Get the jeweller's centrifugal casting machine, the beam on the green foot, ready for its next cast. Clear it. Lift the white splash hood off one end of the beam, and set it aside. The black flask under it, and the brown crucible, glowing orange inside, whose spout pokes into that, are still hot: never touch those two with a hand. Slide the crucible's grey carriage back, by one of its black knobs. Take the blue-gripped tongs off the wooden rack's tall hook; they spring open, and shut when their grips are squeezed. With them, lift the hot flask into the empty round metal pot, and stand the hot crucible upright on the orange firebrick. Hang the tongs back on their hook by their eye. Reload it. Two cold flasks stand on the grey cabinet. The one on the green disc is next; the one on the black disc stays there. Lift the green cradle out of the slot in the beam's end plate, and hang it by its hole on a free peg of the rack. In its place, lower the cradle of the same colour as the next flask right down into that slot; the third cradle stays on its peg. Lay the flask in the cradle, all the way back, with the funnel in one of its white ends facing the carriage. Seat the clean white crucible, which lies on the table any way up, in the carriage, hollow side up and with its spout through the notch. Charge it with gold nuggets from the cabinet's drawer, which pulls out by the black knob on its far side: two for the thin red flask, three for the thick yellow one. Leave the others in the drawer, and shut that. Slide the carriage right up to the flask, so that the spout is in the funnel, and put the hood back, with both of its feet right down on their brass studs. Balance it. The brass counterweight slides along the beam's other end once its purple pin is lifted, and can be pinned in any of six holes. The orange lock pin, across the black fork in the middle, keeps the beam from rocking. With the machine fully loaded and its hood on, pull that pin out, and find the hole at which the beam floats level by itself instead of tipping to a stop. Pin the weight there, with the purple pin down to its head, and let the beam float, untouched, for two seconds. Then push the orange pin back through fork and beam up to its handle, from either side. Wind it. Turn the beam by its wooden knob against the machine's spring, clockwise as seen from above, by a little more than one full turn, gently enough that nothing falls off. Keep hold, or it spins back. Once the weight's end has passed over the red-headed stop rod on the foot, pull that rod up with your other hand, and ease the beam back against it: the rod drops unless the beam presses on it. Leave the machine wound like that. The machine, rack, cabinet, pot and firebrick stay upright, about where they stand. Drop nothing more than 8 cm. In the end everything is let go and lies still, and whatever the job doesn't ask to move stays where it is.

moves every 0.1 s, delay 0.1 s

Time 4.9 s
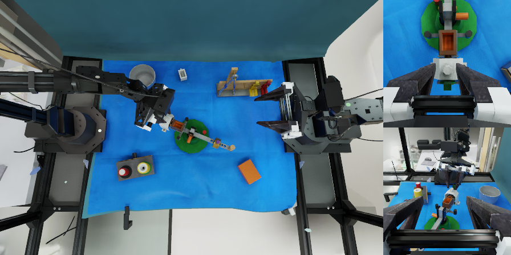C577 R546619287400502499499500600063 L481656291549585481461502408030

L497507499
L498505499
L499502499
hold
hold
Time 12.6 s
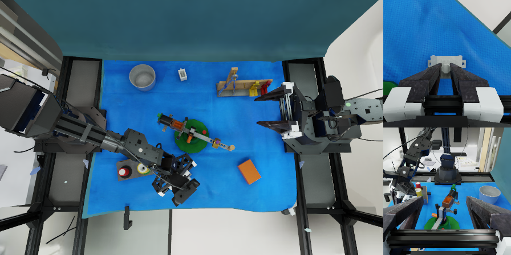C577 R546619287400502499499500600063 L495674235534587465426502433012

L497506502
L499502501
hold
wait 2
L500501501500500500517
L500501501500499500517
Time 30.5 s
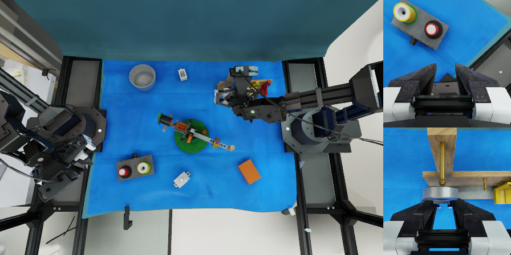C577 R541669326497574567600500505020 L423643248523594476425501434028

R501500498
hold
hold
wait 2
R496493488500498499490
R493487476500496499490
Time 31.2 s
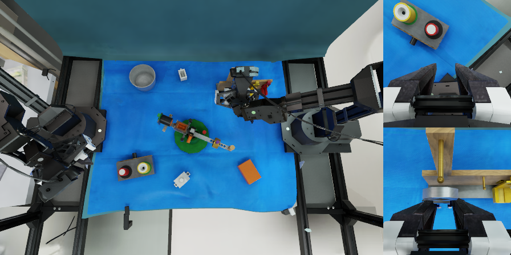C577 R541668325497574567600500505020 L423643248523594476425501434028

R476476473500488499505
R461469476500481500500
R454465481500479501506
R452464482500479502500
R451464481499479503508
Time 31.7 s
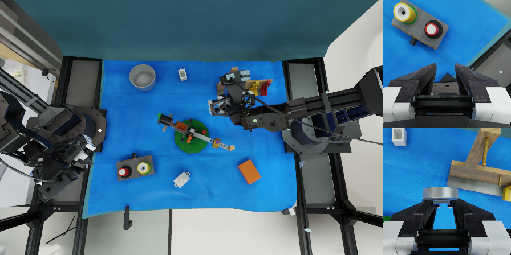C577 R528657315482574564595497530020 L423643248523594476425501434028

R451464480499479503500
R450465480499478502509
R450466480500478501500
R450466480500479502514
R450466479499479502500
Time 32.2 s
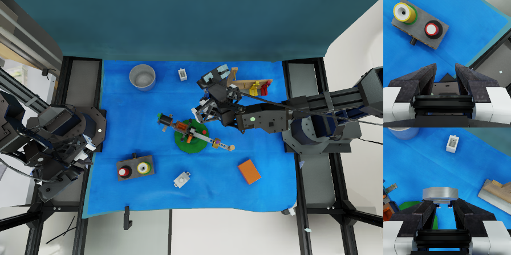C577 R509643306462575555580497559028 L423643248523594476425501434028

R452473480499479502495
R455478482499481502488
R465485486499486502491
R465493488499486502504
R463498488499485502500
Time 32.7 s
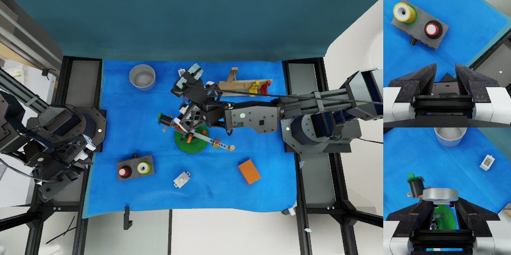C577 R493636298450576542561497579028 L423643248523594476425501434028

R467500490499486503500
R472502493499490503504
R477504497499492503500
R480504497499493503500
R482501499499494503500
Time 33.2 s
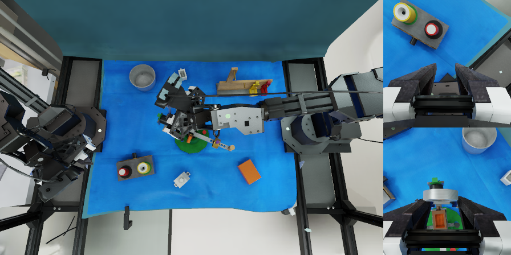C577 R483640293443576532546498589037 L423643248523594476425501434028

R485501500500496502500
R486498500500497503500
R486498500500497503500
R487497499499496503500
R487498501500496503500
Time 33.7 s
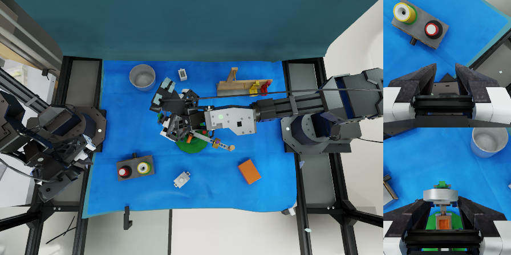C577 R480643291442576528541497591037 L423643248523594476425501434028

R489496502500497503500
R491495502499499503500
R493494503
R493492503499500503500
R493492504
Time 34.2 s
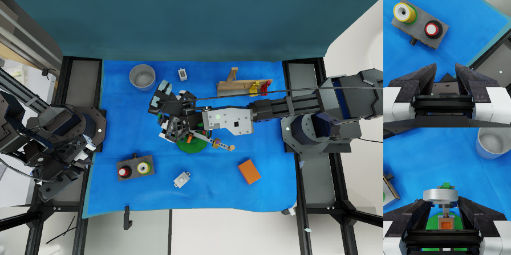C577 R478644291441576527539498592037 L423643248523594476425501434028

R493492504500500503500
R496494503
R497497502
R498498500
hold
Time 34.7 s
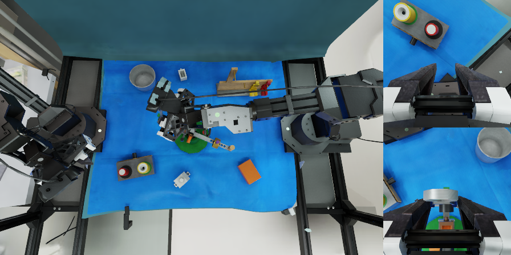C577 R477642292439575527539499592037 L423643248523594476425501434028

hold
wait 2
R500506502
R500511503500499499500
R501516502
R502518503
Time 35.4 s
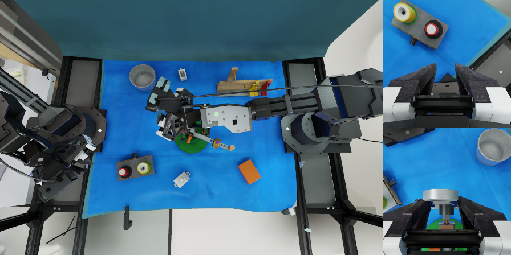C577 R476643292438574527539499592037 L423643248523594476425501434028

R503517502
R503514500499500498500
R504514500
R504514500
R504516500
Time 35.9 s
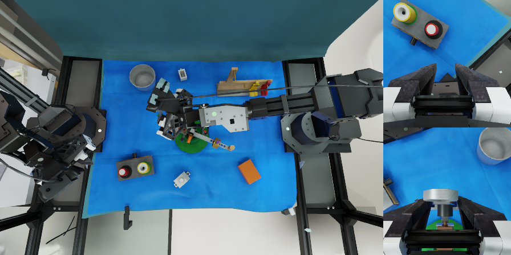C577 R476646293438574526538499593037 L423643248523594476425501434028

R504513500
R504510500
R504507500
R504507500
R504507500
R504507499
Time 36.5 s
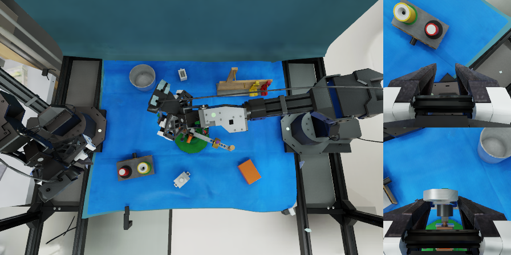C577 R476649293439575526538499593037 L423643248523594476425501434028

R502505499
R501503500
R501503500
hold
hold
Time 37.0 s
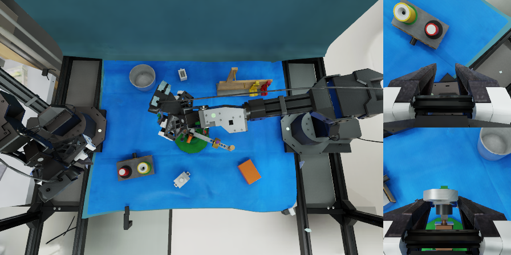C577 R476650293440575526538499592037 L423643248523594476425501434028

hold
R500500500500500499482
R500500500500500499482
R500499500500500500488
R499497500500499501489
R499498500500499500490
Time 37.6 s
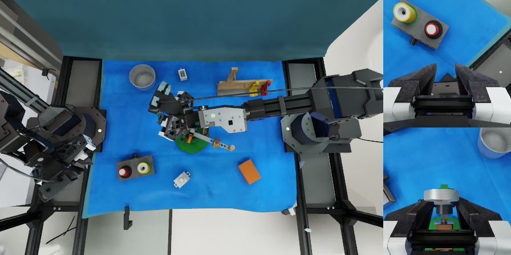C577 R477651293440576526539499592030 L423643248523594476425501434028

R499497499500499501490
R500491500
R500484499
R501475499
R502466499
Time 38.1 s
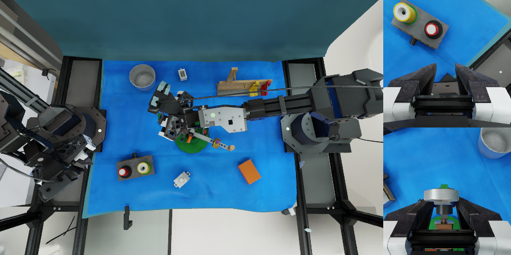C577 R477650293441577525538499592030 L423643248523594476425501434028

R498453506
R494444513500500504490
R489450524500500505490
R485459534501500506490
R481466541501500506490
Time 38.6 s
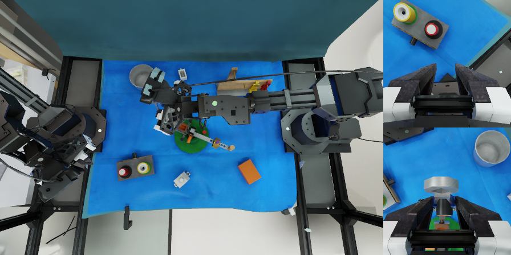C577 R475636296440576524536499593029 L423643248523594476425501434028

R487481532501501503490
R487487529500501503490
R484488526500499503490
R480486530501498504490
R481494537501499503490
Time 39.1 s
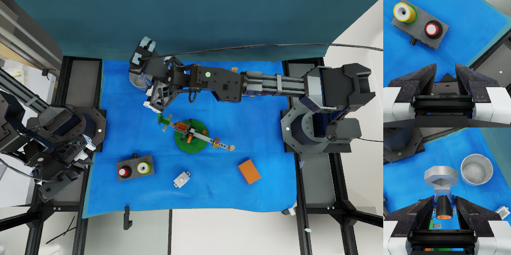C577 R467628311436573525535499594029 L423643248523594476425501434028

R481501539501500504490
R481506537500499504490
R481512532500499504490
R482517529500499504490
R483520528501499504490
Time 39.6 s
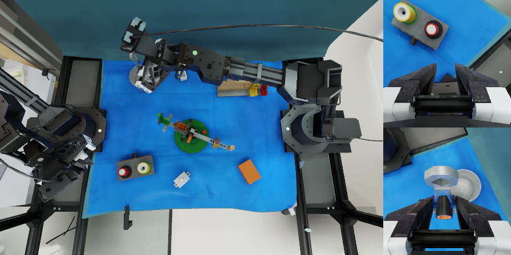C577 R459635327434571525534499594029 L423643248523594476425501434028

R484520526501499504490
R484520526501499504490
R485519525500499504490
R490510518500499504490
R491506514500500504490
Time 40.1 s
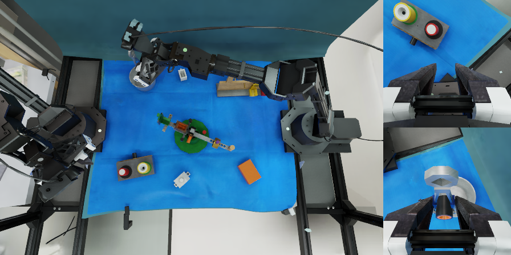C577 R453646337432569525533499594029 L423643248523594476425501434028

R491503513501500504490
R491504510501499503490
R493503511501499503490
R494500510501500503490
R494496508501500503490
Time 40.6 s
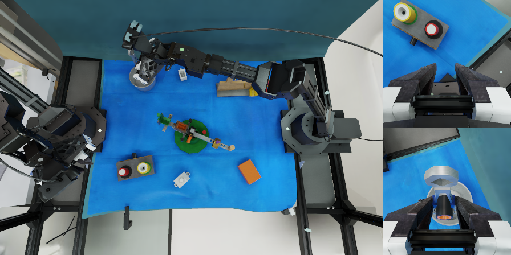C577 R451652342431568525533499595029 L423643248523594476425501434028

R495495506500500503490
R495495506500500503490
R495496505
R496496506
R497494505
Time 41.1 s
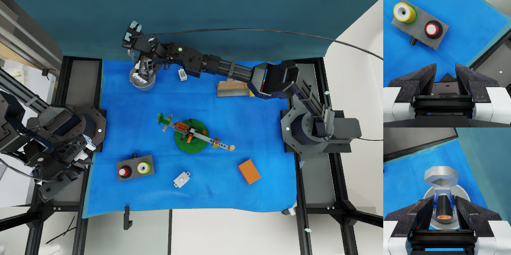C577 R449655345431568525533499594029 L423643248523594476425501434028

R497490503501499503490
R498489502
R498489501
R498489500
R499490500
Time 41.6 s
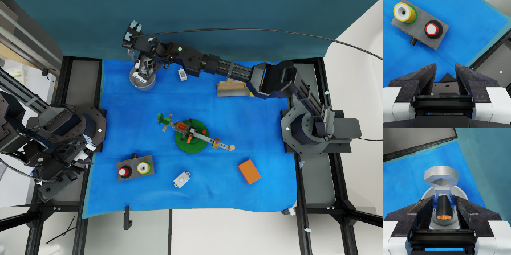C577 R449656345430567524532499595029 L423643248523594476425501434028

R499491501
R500492501
R500493501
R500492500
R500493500
R500493500
R500494500
R500494500
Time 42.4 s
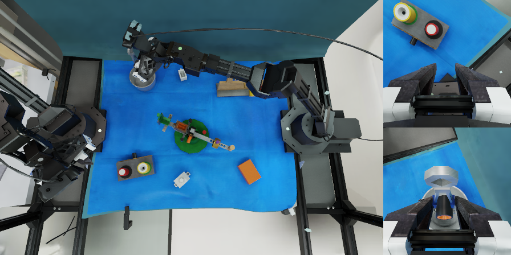C577 R448655346430567524532499595029 L423643248523594476425501434028

R500496500
R500497500
hold
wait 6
R501511500502500506490
R502520500504500513490
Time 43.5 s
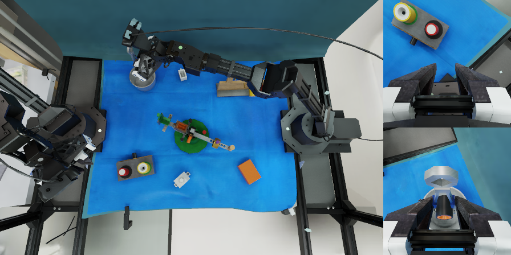C577 R448654346427564525532499595029 L423643248523594476425501434028

R503528500504501512490
R504531500502501507490
R504526499501500503490
R503522499
R503521499
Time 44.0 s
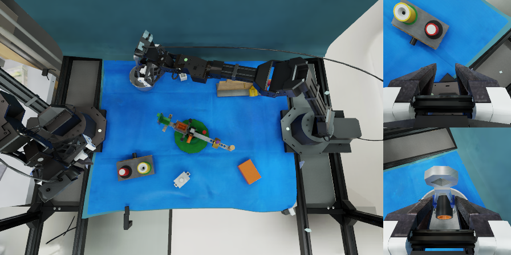C577 R449661346420553528532499595029 L423643248523594476425501434028

R503520500
R503522500
R503524500
R503526500
R503529498498500497490
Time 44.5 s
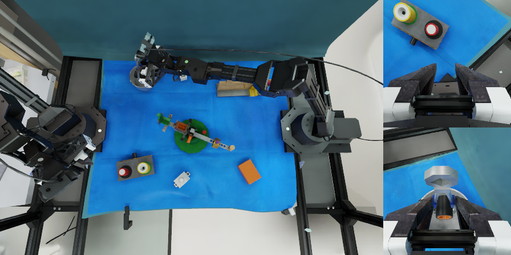C577 R448662346418551528532499595029 L423643248523594476425501434028

R503531498498500497490
R504530498498501496490
R504530499498501496490
R504528499499500496490
R504529497498500496490
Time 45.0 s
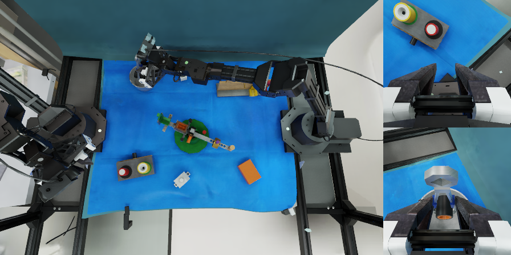C577 R448663346418550528532499595029 L423643248523594476425501434028

R504528499498500496490
R504527499498500496490
R503521499499500496490
R502512500
R501506500
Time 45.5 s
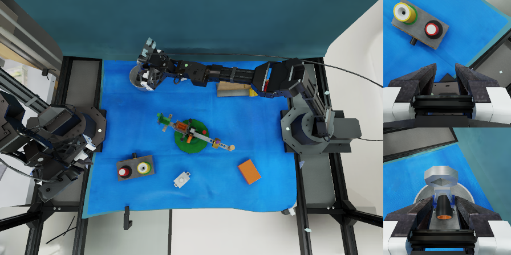C577 R449669346420553528532499595029 L423643248523594476425501434028

R500503499
R500502499
hold
hold
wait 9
R500499500500500501514
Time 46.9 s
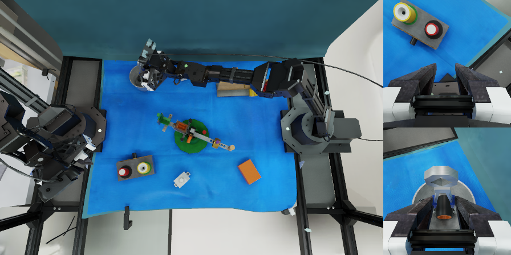C577 R449670346420554528532499595029 L423643248523594476425501434028

R500499500500500500508
hold
hold
hold
hold
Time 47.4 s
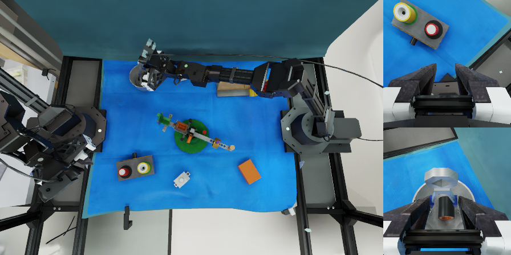C577 R449670346420553528532499595039 L423643248523594476425501434028

R500481500
R500465500
R502447495
R506433493501500503500
R515442484501500503500
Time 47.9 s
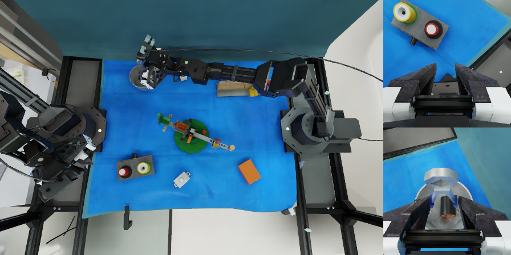C577 R451663345422556527533500594039 L423643248523594476425501434028

R523457477
R525472471501500500500
R525475468501499499500
R526476466
R527479469
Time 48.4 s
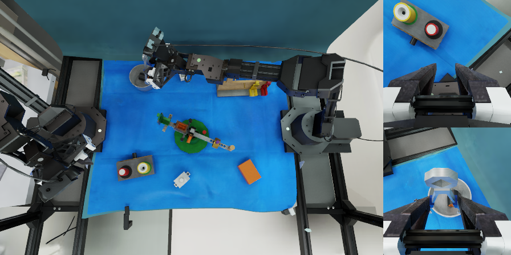C577 R461649337422556529535500594039 L423643248523594476425501434028

R528480470501499499500
R528480469
R528482470500499499500
R527485469500500498500
R528487467
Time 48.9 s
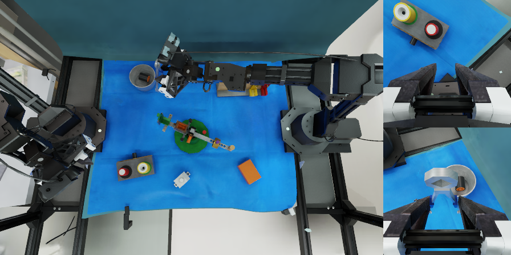C577 R474641325423557529536501593039 L423643248523594476425501434028

R527488467
R524493464501499497500
R523498463500500496500
R521499462501500497500
R518503460501499497500
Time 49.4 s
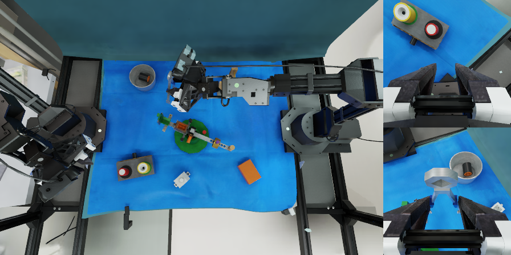C577 R484637311425560529538501593039 L423643248523594476425501434028

R514506460501499496500
R512509462500500496500
R509506473
R507506479
R507507482501500497500
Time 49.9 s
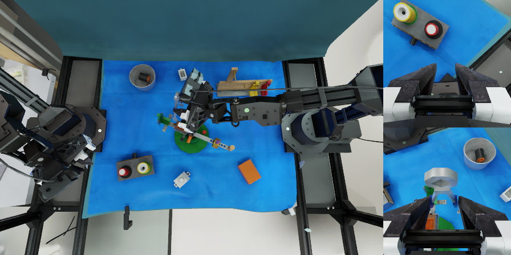C577 R489639297427562529538502592039 L423643248523594476425501434028

R506507481501499497500
R505507481
R504506484
R504506488501500498500
R504505489
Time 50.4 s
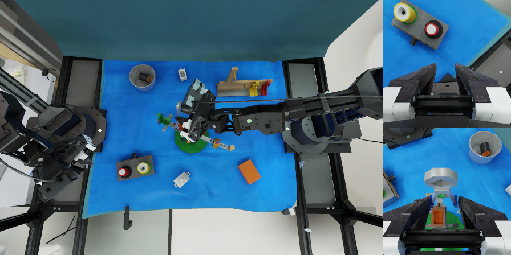C577 R490640291428564529539501592039 L423643248523594476425501434028

R504505489
R504505489
R503505490
R502504493
R502505495
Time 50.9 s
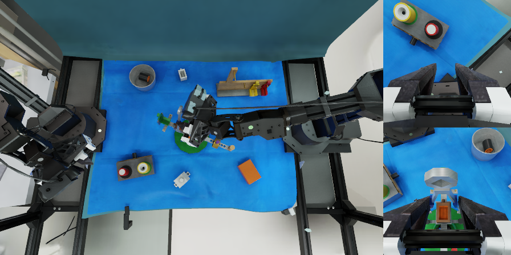C577 R491640288429564529539502592039 L423643248523594476425501434028

R502504498
R502504498
R502505497
R501503498
hold
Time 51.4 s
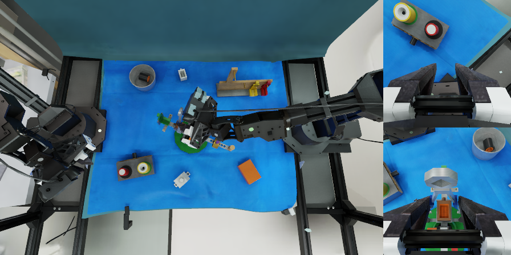C577 R492641287429564529538500592039 L423643248523594476425501434028

hold
hold
R499508501
R498513500
R497516499
R497515500
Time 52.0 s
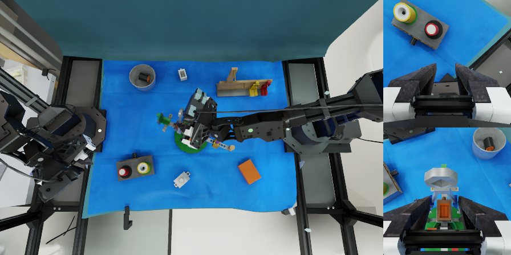C577 R492643287429564530539500592039 L423643248523594476425501434028

R497514499
R497511499
R498511500
R499511500
R499512500
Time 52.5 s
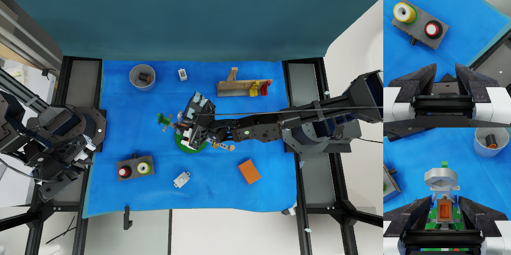C577 R491647287429564530538500592039 L423643248523594476425501434028

R500511500
R499507500
R499505500
R499504500
R499504501
